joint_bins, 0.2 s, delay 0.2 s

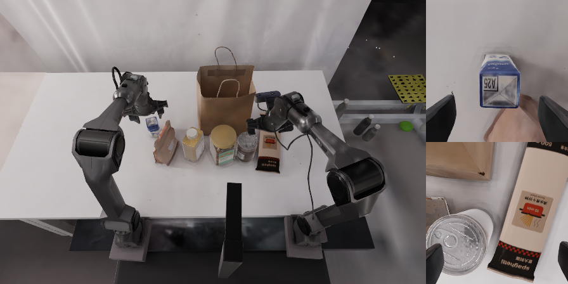R joints 27 87 -66 1 60 12, 302 -165 162, 25 9 -96, 14 -99 -6, 101. L joints -10 102 -80 2 63 -26, 382 259 133, 16 5 -99, 28 -96 0, 71. Camera -183 14 900, 51 0 -86, 0 -100 0

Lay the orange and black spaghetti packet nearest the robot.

119 143 125 127 127 132 249 128 128 128 128 128 128 175
